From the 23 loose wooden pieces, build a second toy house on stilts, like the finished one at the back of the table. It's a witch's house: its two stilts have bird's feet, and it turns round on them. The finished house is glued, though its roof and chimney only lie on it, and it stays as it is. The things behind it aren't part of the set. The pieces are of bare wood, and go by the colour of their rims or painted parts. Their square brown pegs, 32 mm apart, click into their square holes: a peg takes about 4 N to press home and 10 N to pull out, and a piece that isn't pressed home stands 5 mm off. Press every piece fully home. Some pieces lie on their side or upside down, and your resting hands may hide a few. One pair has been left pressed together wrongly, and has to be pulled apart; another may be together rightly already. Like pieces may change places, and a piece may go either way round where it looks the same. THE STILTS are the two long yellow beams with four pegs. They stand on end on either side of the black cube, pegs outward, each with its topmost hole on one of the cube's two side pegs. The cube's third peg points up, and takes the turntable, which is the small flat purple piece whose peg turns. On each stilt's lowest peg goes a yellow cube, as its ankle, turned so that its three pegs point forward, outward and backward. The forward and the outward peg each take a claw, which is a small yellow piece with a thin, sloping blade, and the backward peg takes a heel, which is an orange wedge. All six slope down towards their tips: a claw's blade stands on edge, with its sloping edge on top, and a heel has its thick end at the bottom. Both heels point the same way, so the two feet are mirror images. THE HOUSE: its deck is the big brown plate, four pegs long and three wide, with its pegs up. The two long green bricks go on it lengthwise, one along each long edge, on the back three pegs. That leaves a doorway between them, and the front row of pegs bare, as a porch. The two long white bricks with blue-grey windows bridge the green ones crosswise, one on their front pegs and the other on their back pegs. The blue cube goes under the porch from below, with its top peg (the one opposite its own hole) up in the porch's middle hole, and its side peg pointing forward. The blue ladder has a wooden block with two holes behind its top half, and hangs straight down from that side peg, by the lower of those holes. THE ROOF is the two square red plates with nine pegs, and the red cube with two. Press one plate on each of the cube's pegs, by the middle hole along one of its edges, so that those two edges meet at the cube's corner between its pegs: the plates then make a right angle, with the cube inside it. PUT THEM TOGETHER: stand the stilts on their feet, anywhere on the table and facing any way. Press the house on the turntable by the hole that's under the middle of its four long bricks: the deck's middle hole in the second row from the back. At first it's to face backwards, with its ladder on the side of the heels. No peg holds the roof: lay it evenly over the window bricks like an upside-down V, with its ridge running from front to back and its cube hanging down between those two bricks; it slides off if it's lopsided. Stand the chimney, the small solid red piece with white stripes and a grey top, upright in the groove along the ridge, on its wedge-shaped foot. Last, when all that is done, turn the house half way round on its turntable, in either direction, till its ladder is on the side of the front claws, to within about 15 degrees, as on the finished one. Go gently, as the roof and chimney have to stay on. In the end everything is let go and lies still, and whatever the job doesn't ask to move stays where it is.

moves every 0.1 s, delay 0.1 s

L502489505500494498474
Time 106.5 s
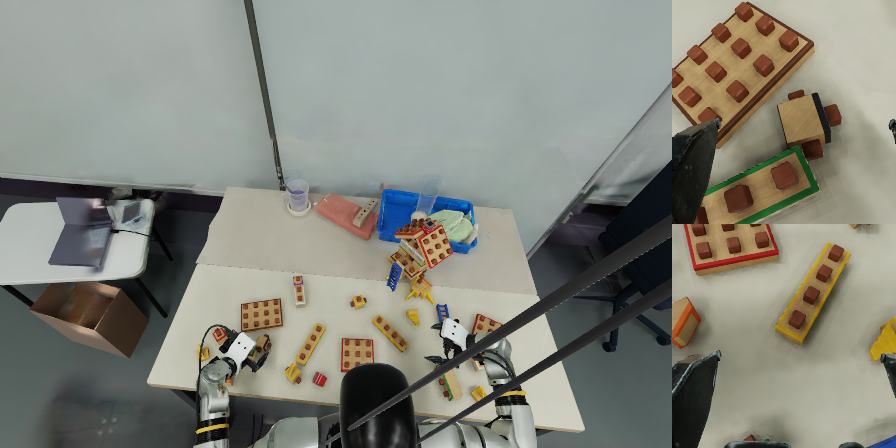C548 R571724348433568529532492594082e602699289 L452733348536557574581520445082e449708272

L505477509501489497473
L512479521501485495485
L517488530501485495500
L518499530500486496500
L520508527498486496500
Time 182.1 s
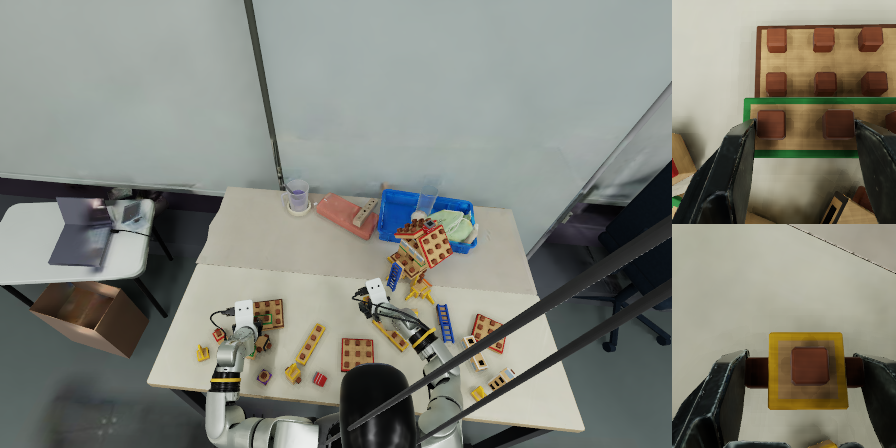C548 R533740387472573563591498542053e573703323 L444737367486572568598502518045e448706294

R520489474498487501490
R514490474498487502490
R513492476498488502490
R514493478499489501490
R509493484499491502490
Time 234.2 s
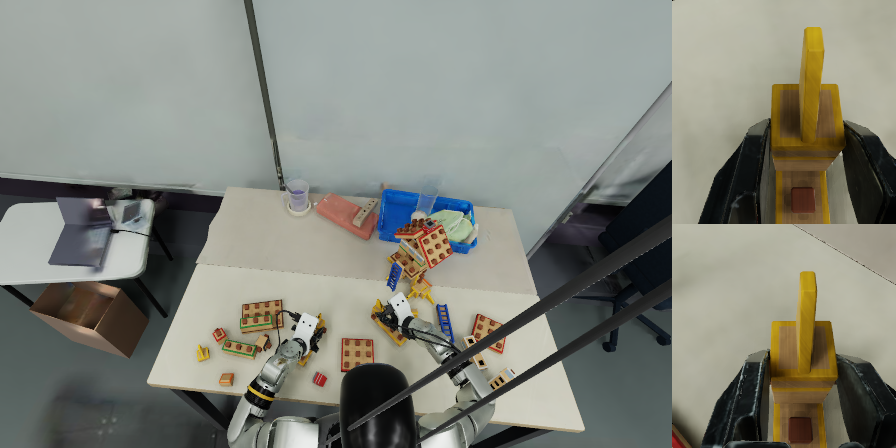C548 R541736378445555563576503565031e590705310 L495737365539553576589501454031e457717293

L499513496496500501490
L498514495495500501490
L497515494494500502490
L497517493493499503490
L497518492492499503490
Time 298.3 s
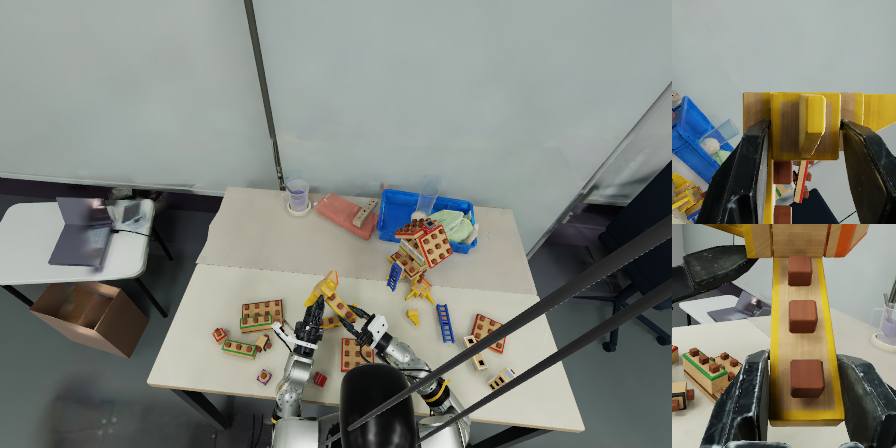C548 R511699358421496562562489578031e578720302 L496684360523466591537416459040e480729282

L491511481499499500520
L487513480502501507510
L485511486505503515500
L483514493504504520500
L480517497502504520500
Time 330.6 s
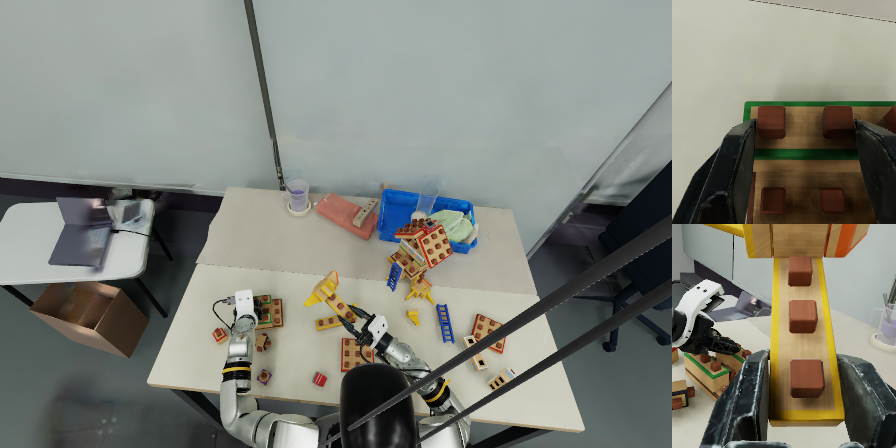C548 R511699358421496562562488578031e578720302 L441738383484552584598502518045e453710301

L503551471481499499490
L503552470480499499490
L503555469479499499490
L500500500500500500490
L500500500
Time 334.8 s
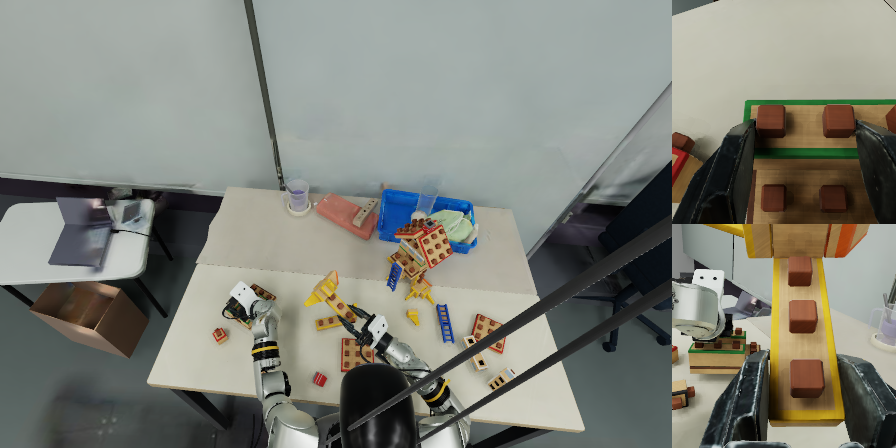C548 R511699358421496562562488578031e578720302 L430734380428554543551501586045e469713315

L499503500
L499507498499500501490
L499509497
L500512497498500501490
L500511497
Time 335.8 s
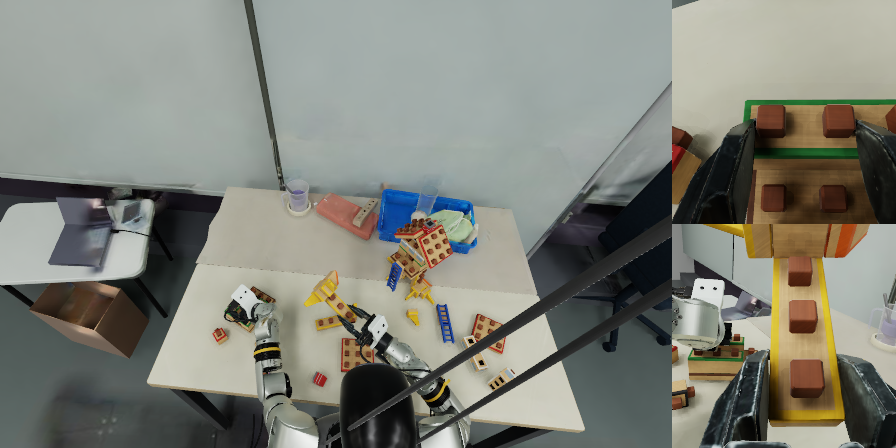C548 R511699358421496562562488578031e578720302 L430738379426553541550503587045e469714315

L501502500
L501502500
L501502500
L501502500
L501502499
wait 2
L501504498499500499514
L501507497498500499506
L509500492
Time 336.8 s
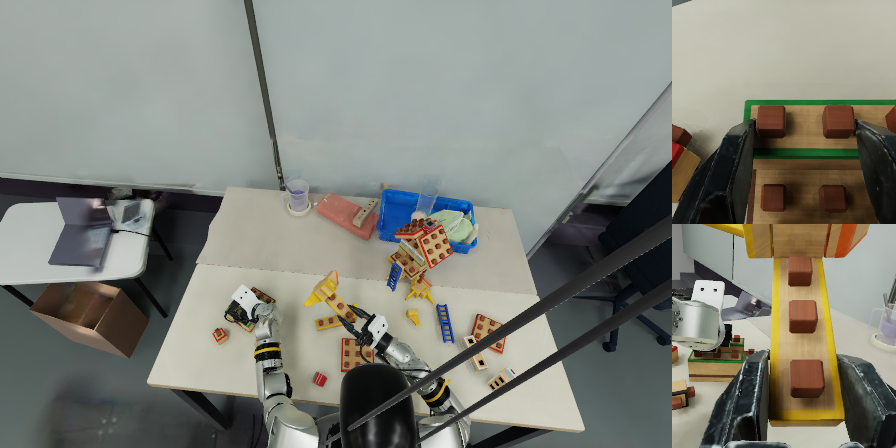C548 R511699358421496562562488578031e578720302 L430739379426553541550503587049e469714314

L518494487
L520490485498508498516
L517488486497516497516
L513489485496521497509
L514490485496522497500
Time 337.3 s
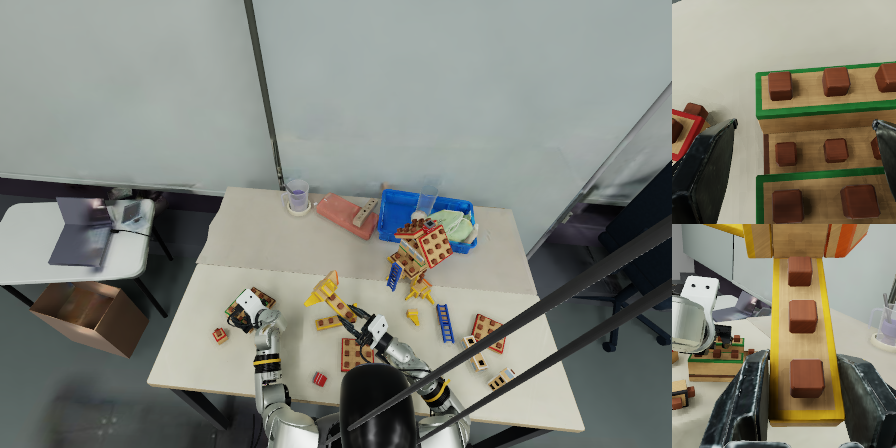C548 R511699358421496562562488578031e578720302 L435735374430554547559505581066e468718308

L514492484496523497500
L514492484496523496500
L512493483496523496500
L513495482496523496500
L512497480496522496500
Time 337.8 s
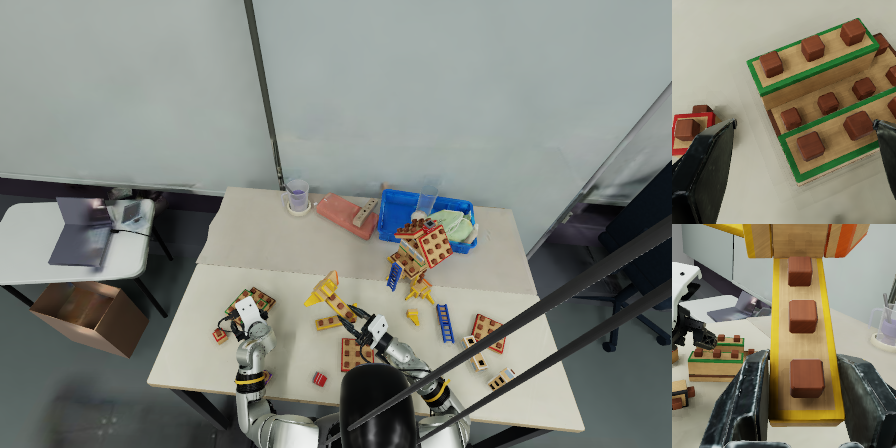C548 R511699358421496562562488578031e578720302 L440731367451559564582507557066e460717299

L513499480496522496500
L512501480496522496500
L512503480495522496500
L510506480496522496500e479480470
L510508480496521496500e481479470
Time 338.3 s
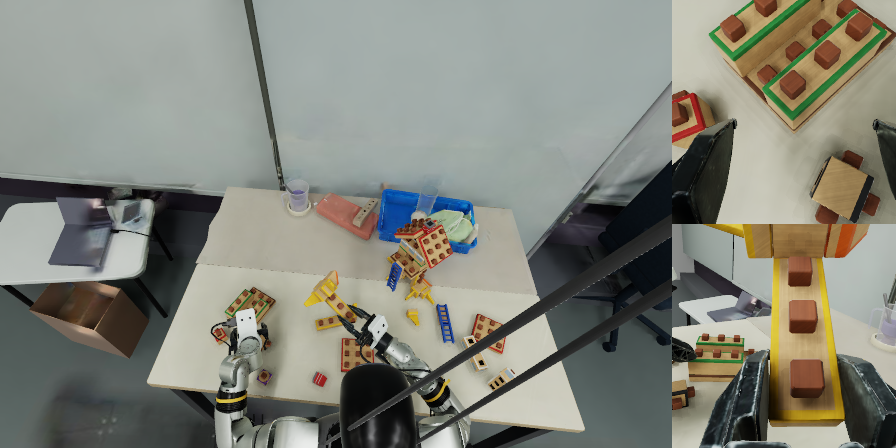C548 R511699358421496562562488578031e578720302 L446732359477565572597506525066e452713288

L508508482497521497500
L508508485497520497500
L503505490498513499500
L501504491499510499500
L501505490498510499500
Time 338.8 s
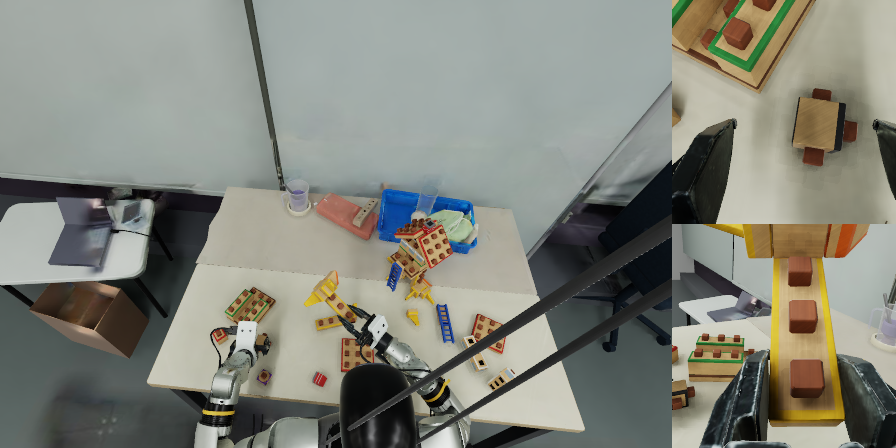C548 R511699358421496562562488578031e578720302 L451735352502569572600502495066e446705278

L499506489498510499500
L497503493498507500500
L495504493498505500500
L495504492498505500500
L495506491498506499500
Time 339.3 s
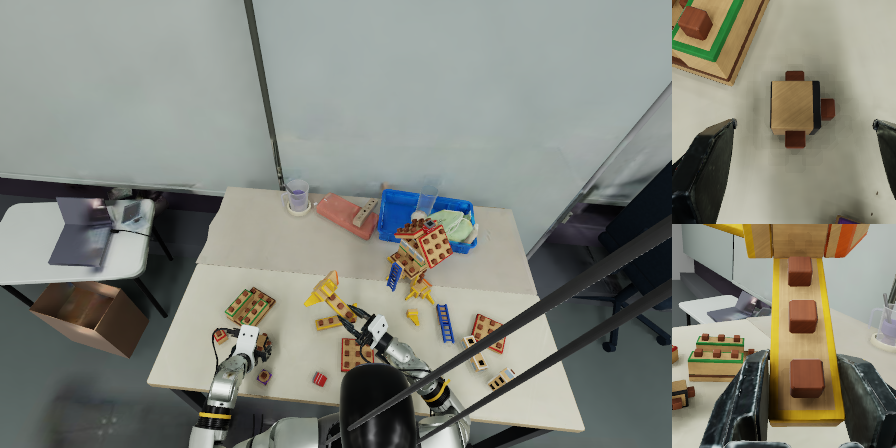C548 R511699358421496562562488578031e578720302 L453737349514571569598501479066e445701276

L495504492498506500500
L494503493498504500500
L493502495
L492501497
L492501498499497501500
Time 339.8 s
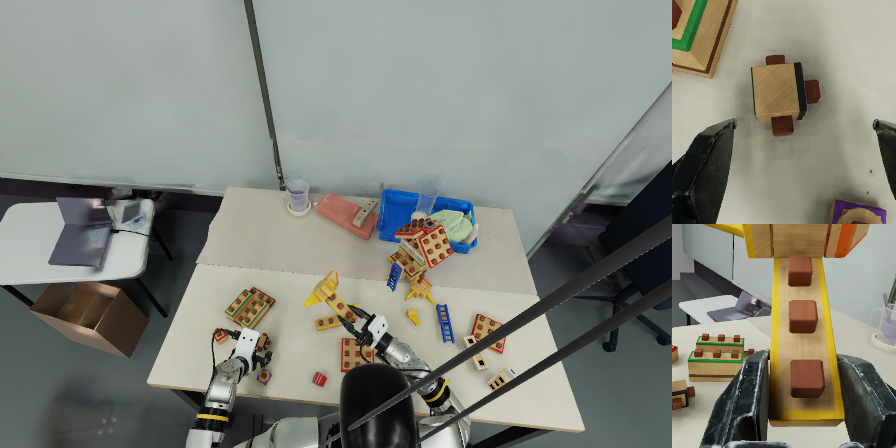C548 R511699358421496562562488578031e578720302 L454739347522571567595499470066e444699274

L492501498499497501500
L491500498499497501500
L492500498499497501500
L492499498500497501500
L495499500
L498499500
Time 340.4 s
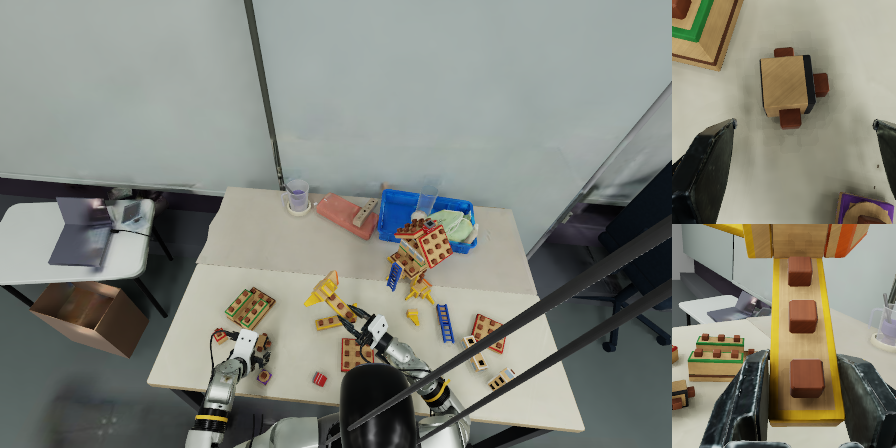C548 R511699358421496562562488578031e578720302 L453739346520572566596500471066e444699274

hold
hold
hold
hold
L503506507500496499500
L505512513500493499500
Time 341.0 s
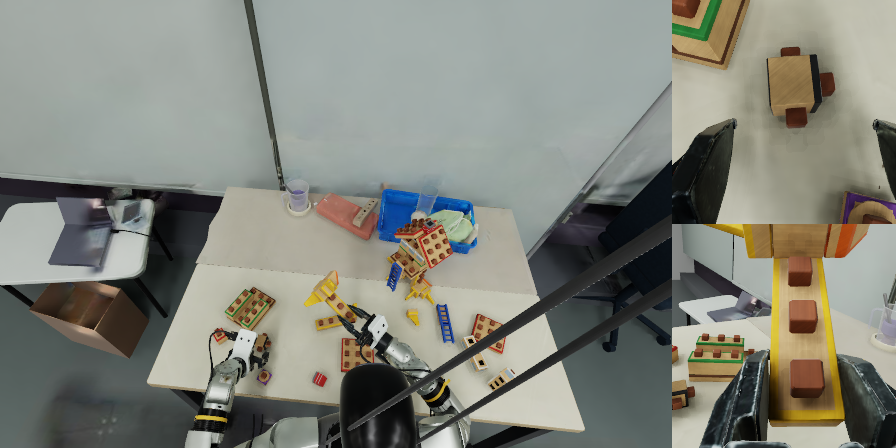C548 R511699358421496562562488578031e578720302 L452739347518572567596501473066e444700274

L505513510499494499500
L503517505498496499500
L503516506
L503515508499499500500
L501511505
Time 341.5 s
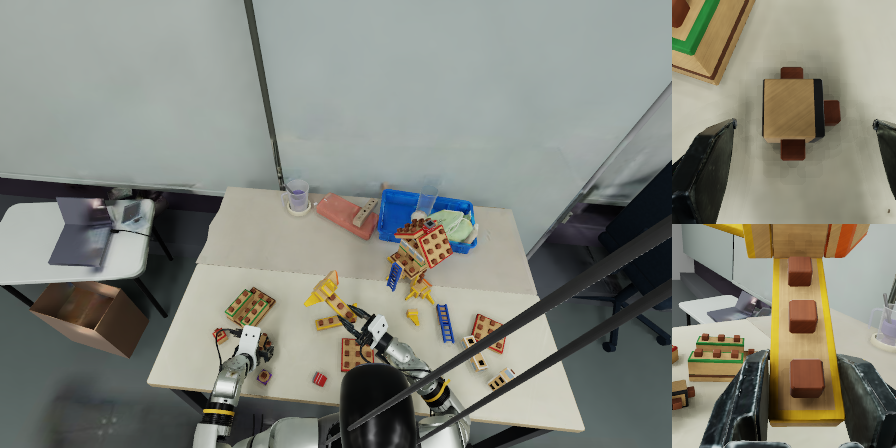C548 R511699358421496562562488578031e578720302 L454743352516571569598498480066e446704278

L501510503
L501508504
L501508505
L501507504
L502507504
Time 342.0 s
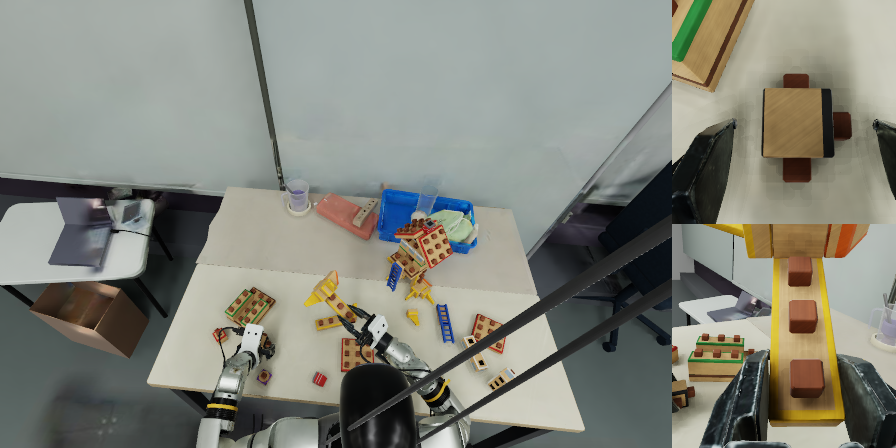C548 R511699358421496562562488578031e578720302 L454746354515571569598499480066e446706280

L502507504
L502506503
L501505501
L502502501500500500460
L502501501500500500460
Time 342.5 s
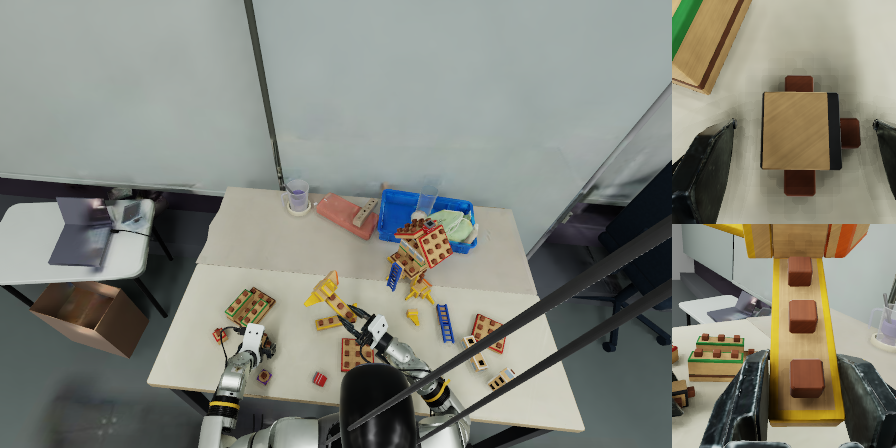C548 R511699358421496562562488578031e578720302 L454748355514572568598499481060e447707282

L502501501500500500460
L501501501500501500460
L502501500500501500460
L500500500500501501460
hold
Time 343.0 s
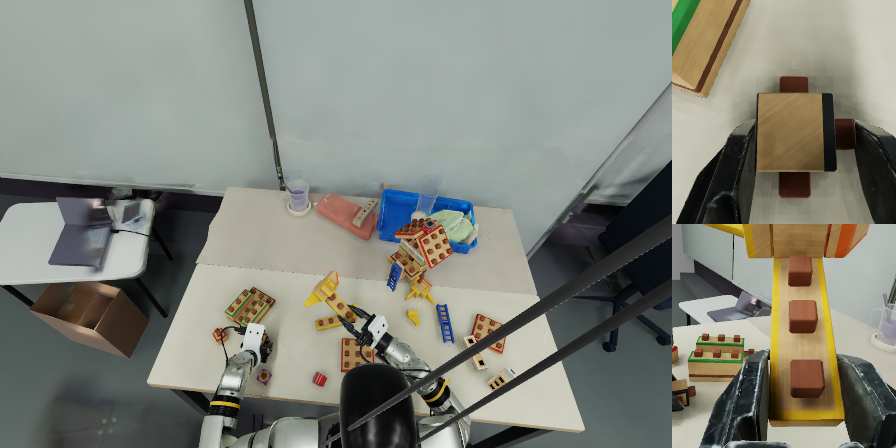C548 R511699358421496562562488578031e578720302 L455748355514571569598499481043e447707282

hold
hold
hold
R498494503495496504490 L501490500
R497487506490492507490 L502479500
R496485510486489510490 L510469502508504500490
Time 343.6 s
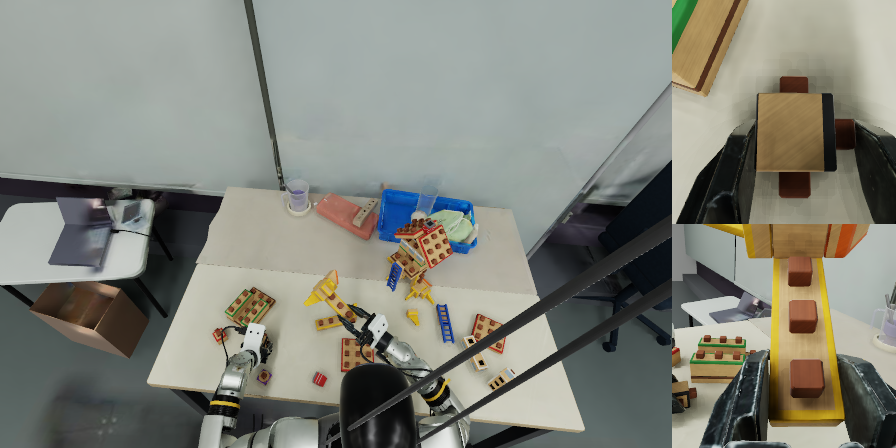C548 R510697358420495560560491580031e578720303 L455747355514573567598500480043e447707281

R497487510484489510490 L518465506516507500490
R497488510484489510490 L523465507520510501490
R497487509484488510490 L525465509521511501490
R497486509484488510490 L525467508521511501490
R497487509484488510490 L526467508522511501490
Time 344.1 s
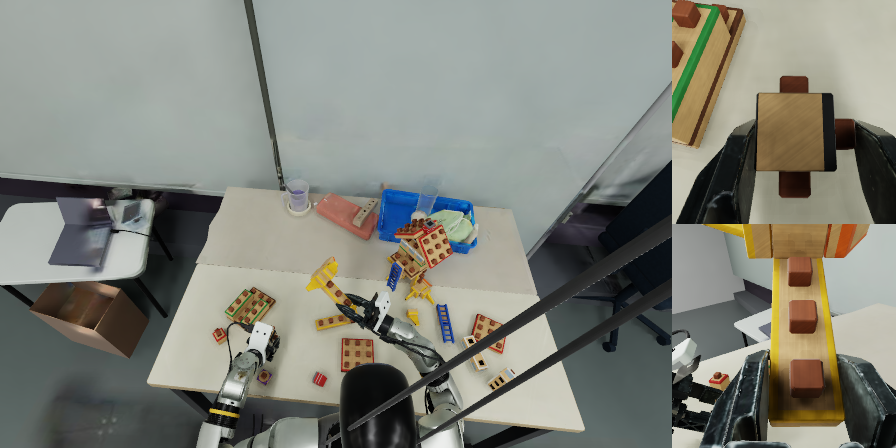C548 R509691362412495547546517587031e575716311 L463735356522558579595507469043e446706277

R497486509484488511490 L526467507522511502490
R496486508484488511490 L527468506521511502490
R495486508485488510490 L528471504520511502490
R493487508486489510490 L528471504520511501490
R491494504491493507490 L528472503520511501490
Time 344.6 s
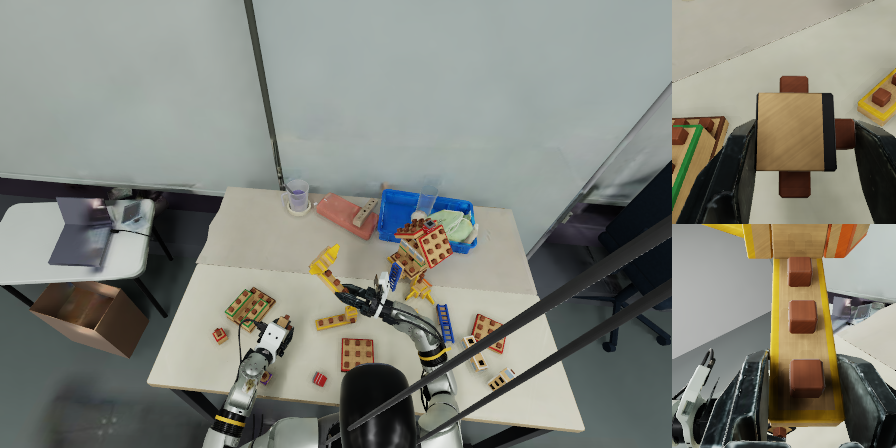C548 R507685366406491534527542586031e572712318 L474723359534533588588521458043e448708275

R490502500495496504490 L528472503520512502490
R493502497 L528471503520512502490
R496501498 L528471503520512502490
L527473502519511501490
R499498500 L526476502518510501490
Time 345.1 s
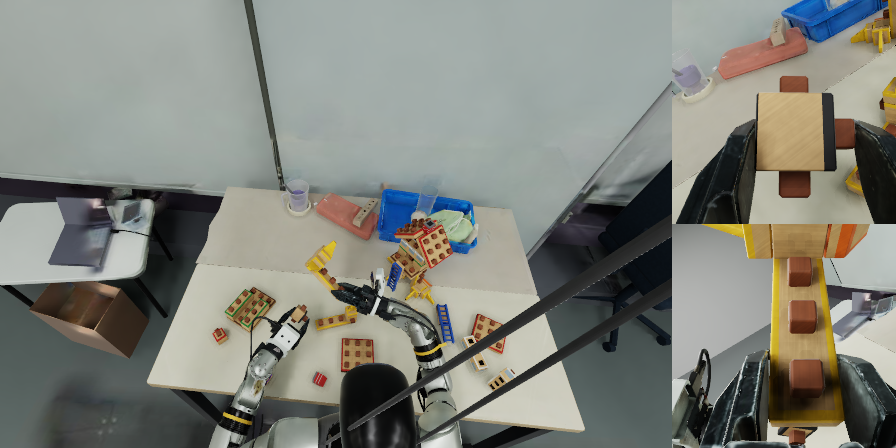C548 R504686367405489531522549584031e570711320 L485710361548508587579538452043e450711277

R499498500 L518484501512507501490
R499498499 L515487501510506501490
R499498499 L514487500509506500490
R499498499 L514486501510506500490
R499498499 L511489500508505500490
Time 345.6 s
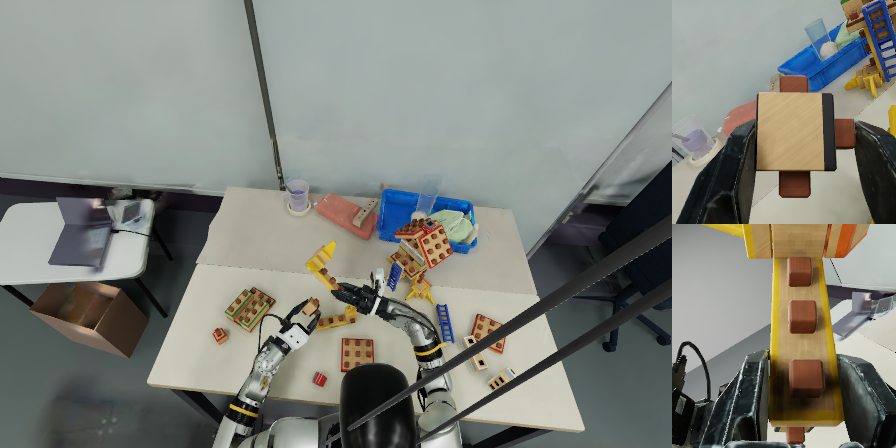C548 R504686367405489531522549584031e570711320 L493703362557494582573549452043e452713282

R499498499 L508493500505504500490
L507494500504503499490
L507494500504503499490
L507493500505503499490
L507493500505503499490
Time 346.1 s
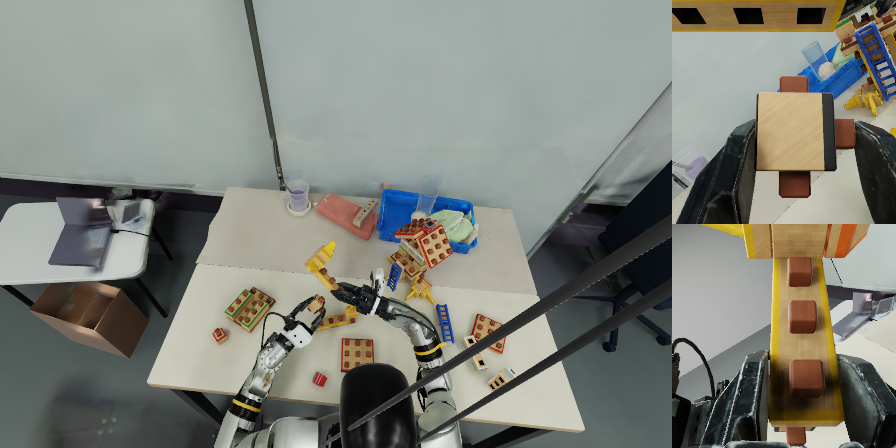C548 R504686367405489530521549585031e570711320 L496700363562488578570554453043e452714284

L507493500505503499490
L505495500503502499490
L503497500
L502499500
L502499500
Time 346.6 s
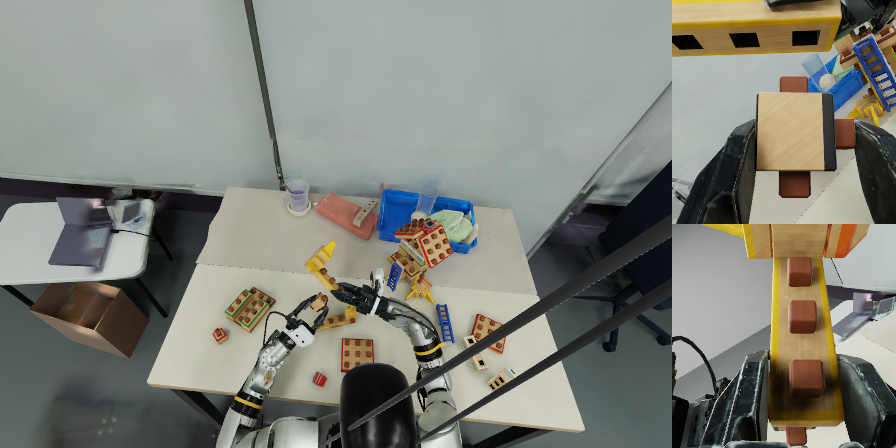C548 R504685367405489530521549585031e570711320 L498698363564485576568556454043e453715286

hold
L501498499
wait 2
R496501500501500501490
R493503500502499502490
R492504500503499502490
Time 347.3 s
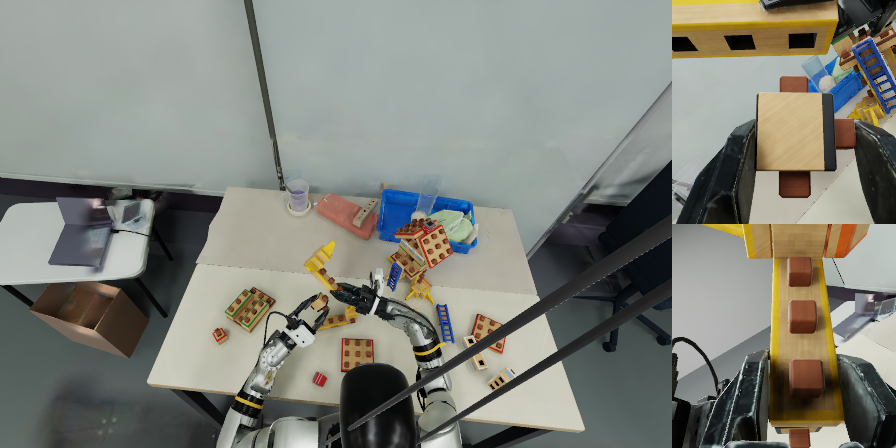C548 R503685366405487529520548585031e569711320 L498698363564484575569556454042e453715286

R494507503
R495508502
R495509502
R496508502
R498507502
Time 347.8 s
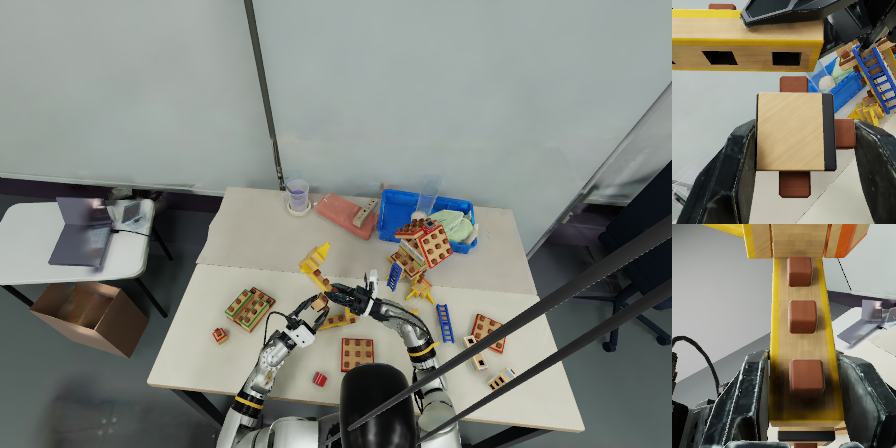C548 R500686366405485528518546587031e567712320 L498698363564484575569556454042e453715286

R500506502
R501506502
R501505502
R501505502
R501504501
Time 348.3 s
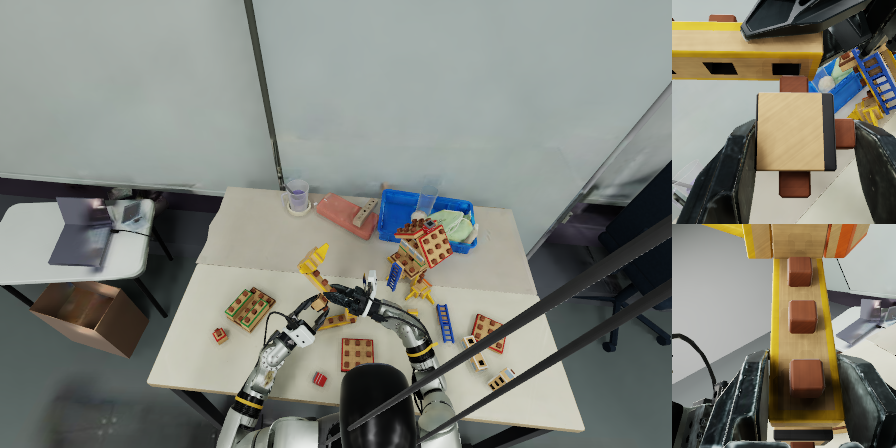C548 R499687366405485528518547587031e566712320 L498698363564484575569556454042e453715286

R500503501
hold
hold
hold
hold
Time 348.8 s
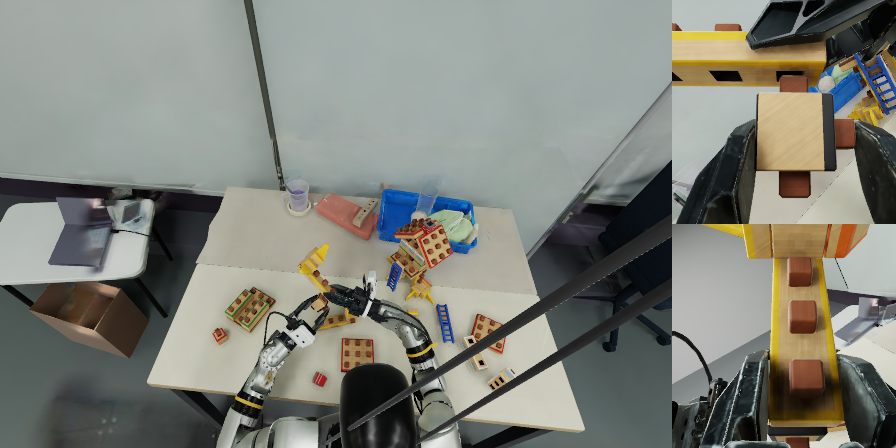C548 R500688366405486529519547586031e567713319 L498698363564484575569556454042e453715286

R503497500501501500490
R505495500
R504496498
R501498497
R499500497
R498501498
R498501498
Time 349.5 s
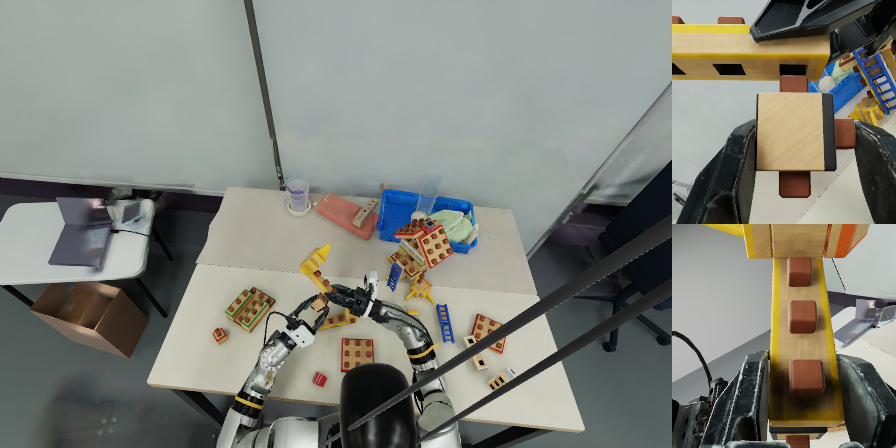C548 R500687366406486530520546586031e567713319 L498698363564484575569556454042e453715286

hold
hold
hold
hold
hold
hold
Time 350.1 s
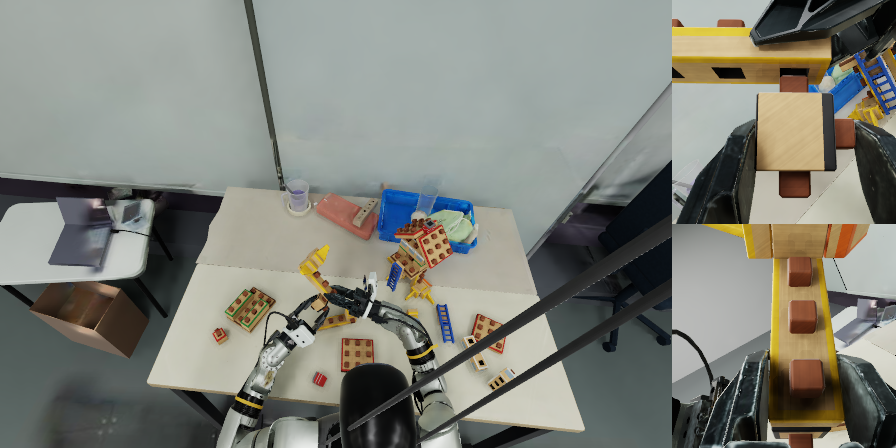C548 R500687366406485529520546586031e567713319 L498698363564484575569556454042e453715286

hold
R500500501
R501500501
R500501501
hold
R500501502
R499501501
R499502500
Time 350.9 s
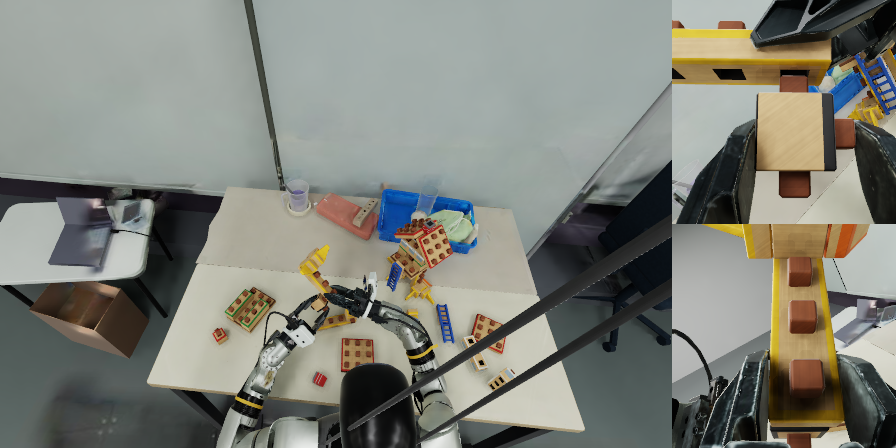C548 R500688366406485530520546586031e567713319 L498698363564484575569556454042e453715286

R498501499
R498502499
R497503499
R497503500
R497504499
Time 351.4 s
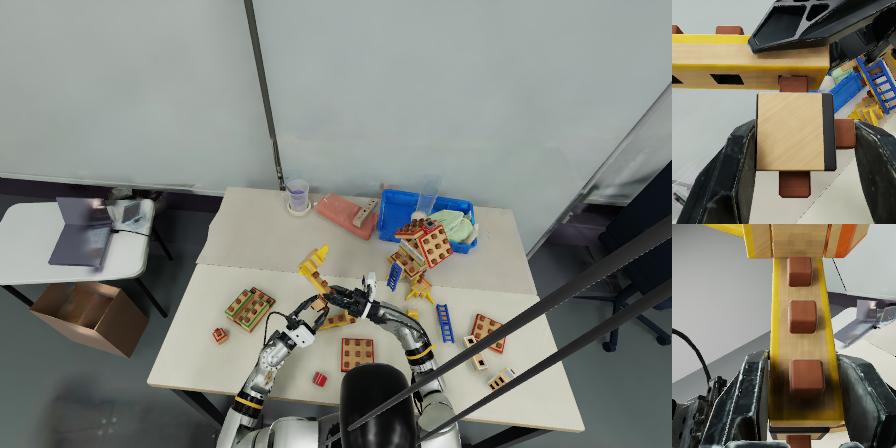C548 R499688366406485530520546587031e566713319 L498698363564484575569556454042e453715286

R497506499 L502498499501501500490
R497507498499499498490 L503496499502502500490
R496508498498498497490 L504494498503502500490
R495509497497498497490 L505492497503503499490
R494510497497498498490 L505492497503503499490
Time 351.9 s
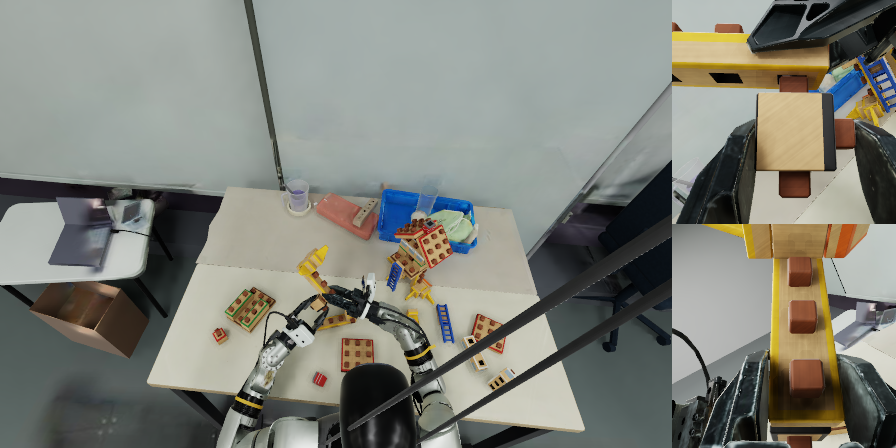C548 R499688366406484530520545587031e566714318 L498698363563484576569556454042e453715286

R493511497498499498490 L505492497503503499490
R495510499 L505492497503502499490
R495511498498499497490 L506490496504503500490
R496511497497498497490 L507489496505503500490
R496512497496498497490 L508488495505504499490
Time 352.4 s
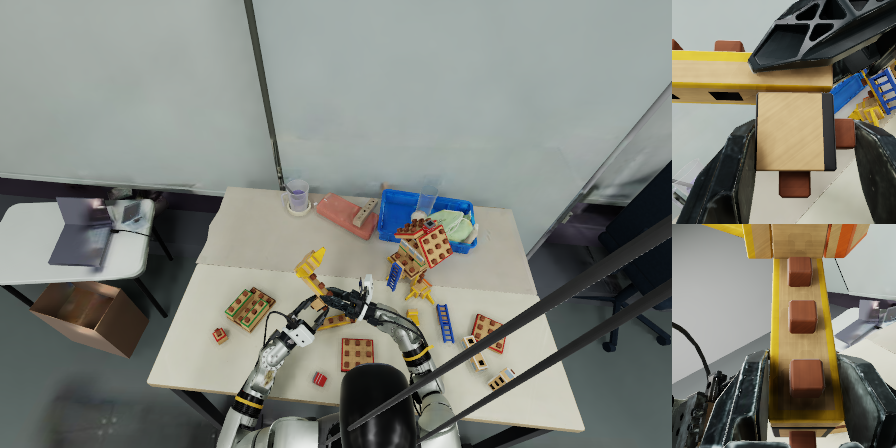C548 R497690365406484529519546587031e565714318 L498698363564484575569556454042e453715286

R495512497496498497490 L508486495506504499490
R495514497496498496490 L509485494506504499490
R495515497496498496490 L510483494507505499490
R495515496495498496490 L510482493508505499490
R494516495495498496490 L511481492508505498490
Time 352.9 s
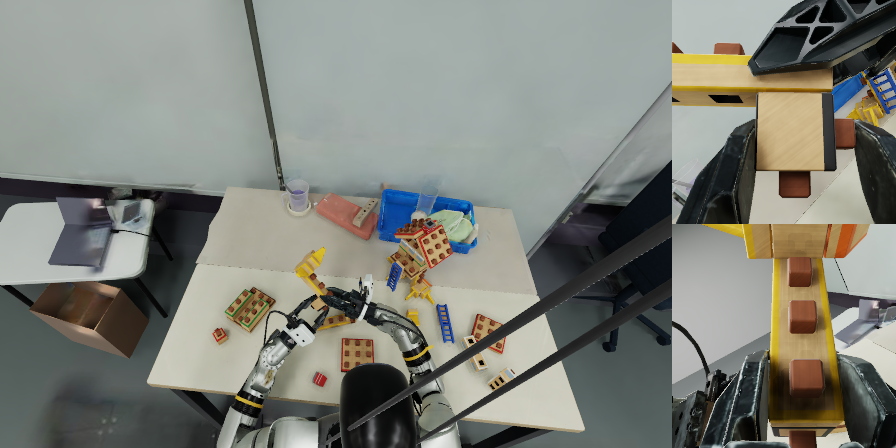C548 R497690366406484529519546587031e565714318 L498698363564484575569556453043e453715286

R493518495495497495490 L511480491509505498490
R492519494495497495490 L512478491509506498490
R492520494494497495490 L513476490510506498490
R493517494495497495490 L512479491509506498490
R500500500500500500490 L500500500500500500490
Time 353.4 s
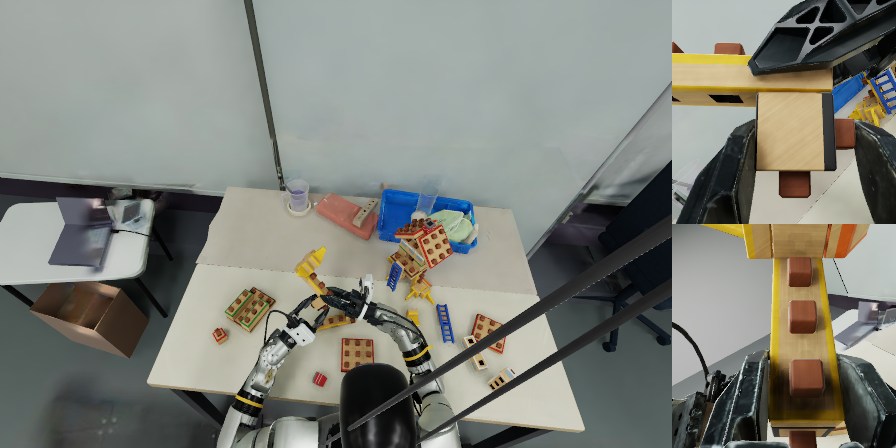C548 R497689366406484529519546587031e565714318 L498697363564484575569556454043e453715287

hold
hold
R499503499 L502497499
R499503499 L502497499
R500501500 L501500500500500500490
R501498501 L499502501
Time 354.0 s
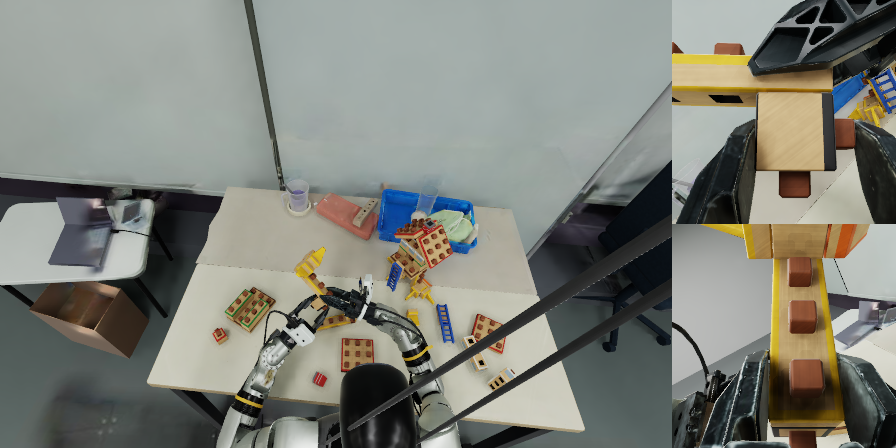C548 R497690366406484529519546587031e565714318 L498698363563484576569556454043e453715286

R501498501 L499503501499500501490
R501496502500501500490 L497505502498499501490
R503494502 L497506502497499501490
R503494502 L497506502
R503494502 L497505502
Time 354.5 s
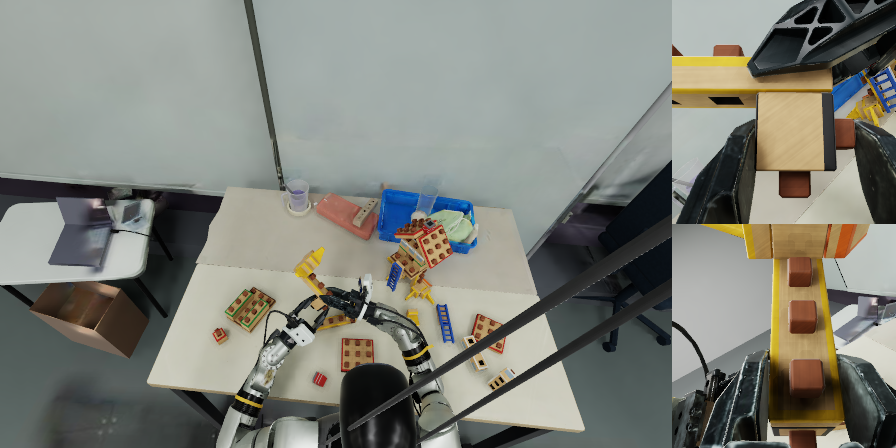C548 R497690366405486529520546586031e565714318 L498698363564485576569556453042e453715286

R503494502 L497505502
R503494502 L497505502
R502494501 L497505502
R503494502 L497505502
R502494501 L497504502
R502494501502501502490 L497504502
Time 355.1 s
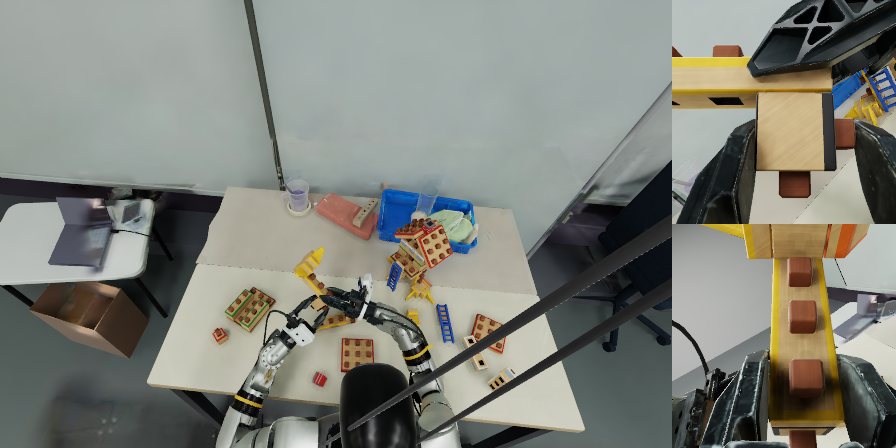C548 R497690366405487529520547586031e565714319 L498698363564485575568556453042e453715286

R502494501502501502490 L498504502
R502495501 L498504501
R502495501 L498504501
R502496501 L498503501
R501496501 L498504501
R501497501 L498504501
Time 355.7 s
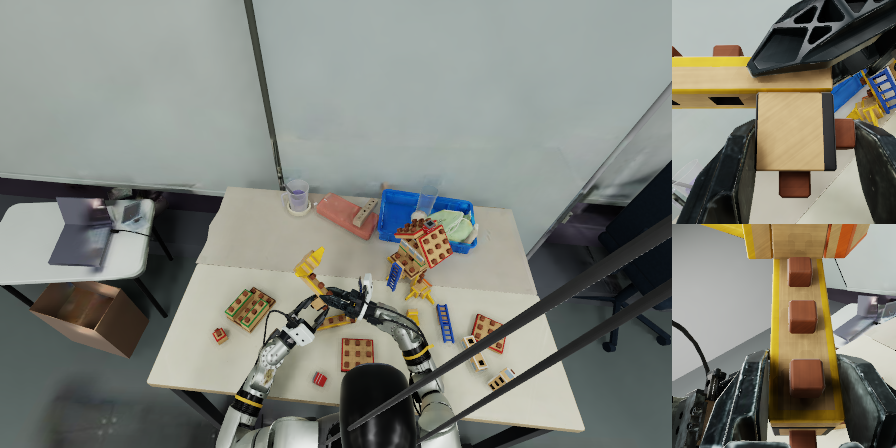C548 R497690366405486529520546586031e565714319 L498698363564484575568556453042e453715287

R501498501 L498505501
R501498501 L498505501
R500501500500500500490 L500502500500499500519
R499503500499500499490 L502499499501500500519
R499503500 L494501490500500500516
R493513495496497496490 L489497478503502499500
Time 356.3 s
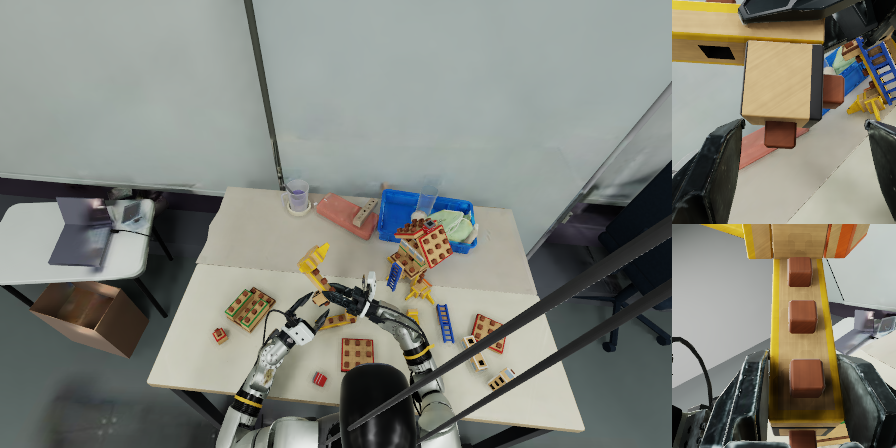C548 R499687367407482531521544587031e565714319 L497700364562487577569555453059e452714285

R493512495497497496490 L483488472497500499496
R494511495497497497490 L482475472493499499495
R494512495497497497490 L482486473488498500500
R494512495497497497490 L481502475486497499500
R495510496497498497490 L485506482490497498500
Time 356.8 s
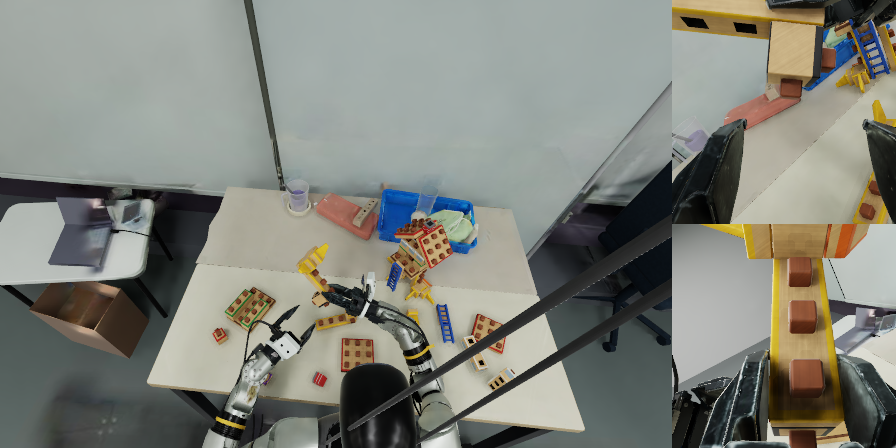C548 R498687366406483530520545587031e565714319 L487700353559500581570549449056e448706273

R497508499498499498490 L486509484490497499500
R499505500 L484515483488497500500
R499503501 L487514484489497500500
L486514484489497500500
L484518483487496499500
